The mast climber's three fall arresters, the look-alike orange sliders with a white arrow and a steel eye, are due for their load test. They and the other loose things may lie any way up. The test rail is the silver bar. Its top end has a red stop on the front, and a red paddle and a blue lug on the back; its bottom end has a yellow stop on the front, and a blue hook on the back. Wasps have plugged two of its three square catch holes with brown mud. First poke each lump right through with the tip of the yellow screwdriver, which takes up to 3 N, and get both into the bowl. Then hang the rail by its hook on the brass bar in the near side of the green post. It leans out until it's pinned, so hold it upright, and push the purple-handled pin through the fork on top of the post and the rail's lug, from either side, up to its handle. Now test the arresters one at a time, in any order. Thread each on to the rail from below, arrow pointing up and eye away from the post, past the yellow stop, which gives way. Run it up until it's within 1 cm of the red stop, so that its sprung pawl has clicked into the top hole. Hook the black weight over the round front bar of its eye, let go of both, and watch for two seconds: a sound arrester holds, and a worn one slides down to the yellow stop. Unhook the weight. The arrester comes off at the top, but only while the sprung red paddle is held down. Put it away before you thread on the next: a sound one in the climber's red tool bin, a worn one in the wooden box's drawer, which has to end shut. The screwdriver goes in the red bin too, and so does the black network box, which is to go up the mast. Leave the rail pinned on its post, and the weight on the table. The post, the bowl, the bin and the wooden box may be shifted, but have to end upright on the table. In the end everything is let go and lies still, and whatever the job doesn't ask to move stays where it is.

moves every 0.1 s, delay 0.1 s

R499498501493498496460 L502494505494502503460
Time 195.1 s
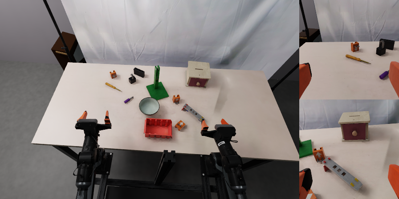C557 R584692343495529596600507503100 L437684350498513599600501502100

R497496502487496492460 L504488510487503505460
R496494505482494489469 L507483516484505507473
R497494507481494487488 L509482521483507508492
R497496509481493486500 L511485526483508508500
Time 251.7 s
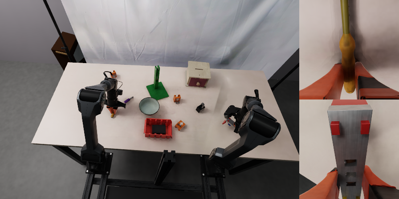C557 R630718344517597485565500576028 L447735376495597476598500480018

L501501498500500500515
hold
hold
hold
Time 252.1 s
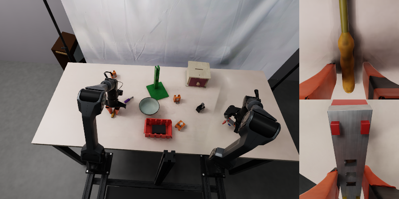C557 R630718344517597485565500576028 L447735375495597476598500480034

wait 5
L500488503
L500476506
L498473507505499503500
L497475507510498505500
L495481506516498507508
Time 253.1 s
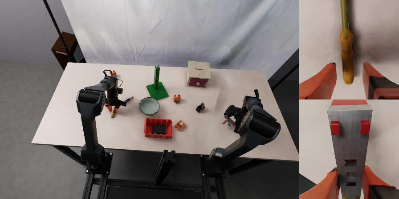C557 R630718344517597485565500576028 L448730377495597478598501481034

L493487505520498509508
L494488505523498508500
L496487507525498506500
L499486507526499503500
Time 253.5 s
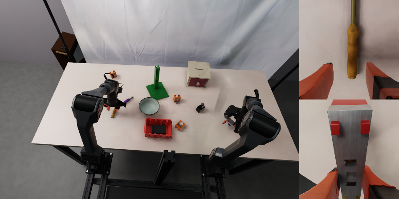C557 R630718344517597485565500576028 L447726376488599497598511485042

L502486506526500501500
L498489505526501499500
L494492505525502497500
L488496502525504495500
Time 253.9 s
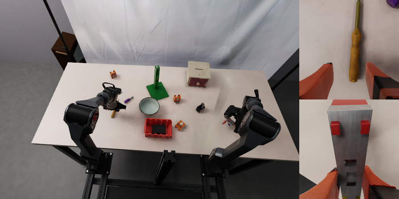C557 R630718344517597485565500576028 L447724376488596524598515488042

L485498499525505493500
L488498493525506492500
L493496490524507491500
L499494495517505494500
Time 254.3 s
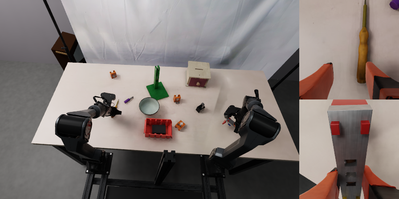C557 R630718344517597485565500576028 L442725373498588548599510487042

L503492496514504495500
L504492495512504495500
L504493493511504495500
L504493494510502495500
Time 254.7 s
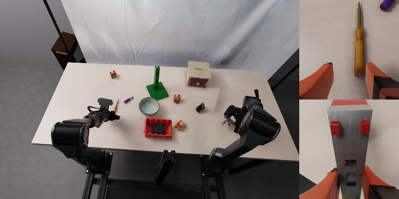C557 R630718344517597485565500576028 L443725369506580559598505483042

L504493496508502496500
L503493497508502497500
L503493497507502497500
L504494497507503498500
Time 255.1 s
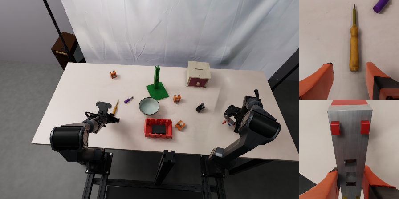C557 R630718344517597485565500576028 L444724366511575565598500482042

L504494498506502498500
L503494501504502499500
L501495503503501500500
L500496503
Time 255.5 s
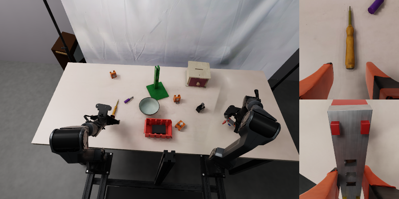C557 R630718344517597485565500576028 L445723365514573567598499480042

L500496503
L499496503
L499496503
L500497502
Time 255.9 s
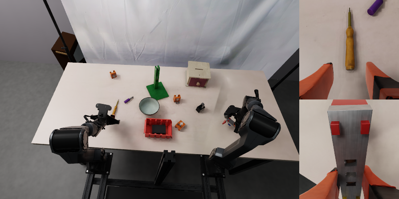C557 R630718344517597485565500576028 L445723365514572568598499480042

hold
hold
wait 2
L502508510
L504515518
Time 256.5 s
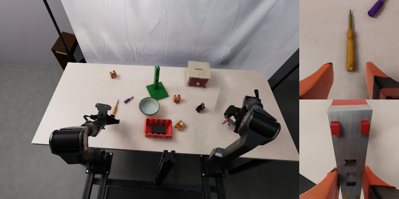C557 R630718344517597485565500576028 L445723366514571568598500480042

L502513517
L501513517
L502514516
L502515515
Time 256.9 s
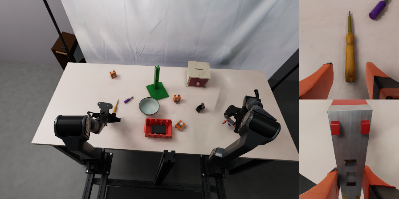C557 R630718344517597485565500576028 L446727371515571569598500480042

L501514514
L501512511
L501510509
L501509507
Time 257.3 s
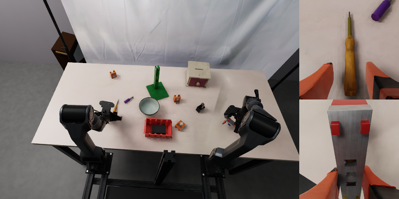C557 R630718344517597485565500576028 L447731375515571569598500480042

L501509507
L501509507
L501508505
L500507504
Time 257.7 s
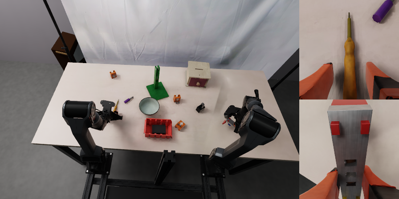C557 R630718344517597485565500576028 L447733377515571569598499480042

L500506503
L500505502
L500504501
L500504501
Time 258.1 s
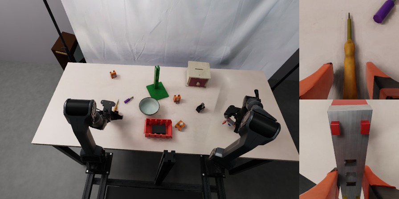C557 R630718344517597485565500576028 L447733378515571569598499480042

L500504501
L500504500499499500460
L499503500500499500460
L500502500500500500475
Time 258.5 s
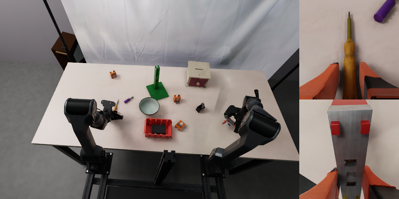C557 R630718344517597485565500576028 L447734378514571569598499480021

L500501500500500500486
L500501499499500500486
L500501499499500500486
hold
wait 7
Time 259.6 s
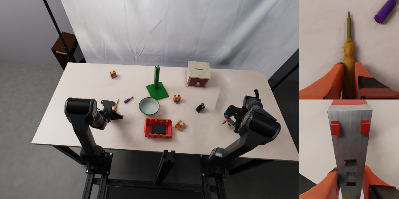C557 R630718344517597485565500576028 L447734379514571569598500480016

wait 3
R502496513506499495490 L500487499
R505493526512498490490 L501473499
R505488537517498488490 L502464504502503501490
R504485541520497487490 L503461510506506502490
R501483542522497489490 L506466516510511505490
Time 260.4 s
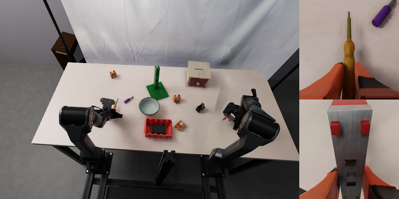C557 R632716351526596497563485576028 L447728378514573567598501478016

R498481543522496490490 L508471519512515507490
R497486530516497493490 L506480516510511505490
R494484530516496495490 L508480516511513505490
R490482532518496495490 L510477518513515505490
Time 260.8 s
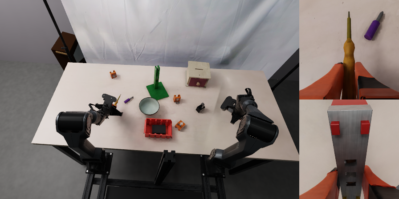C557 R632711363536592518557463573028 L449722381519569570594508466016

R492484527515496496490 L509479516512513504490
R488481530516496497490 L510479516512514505490
R484478532518494498490 L511479515512515505490
R486481527516495499490 L510481514511513504490
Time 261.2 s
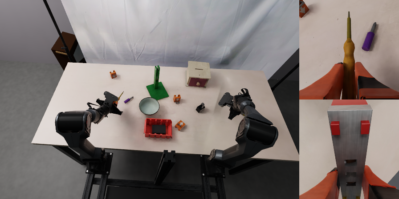C557 R629707372539586533553450569028 L451718385525564573587518454016

R482478529517494500490 L511482512511514505490
R478476530518494500490 L512483511511515505490
R480478526516494501490 L510485510509513504490
R476476526517493502490 L511485509509514504490
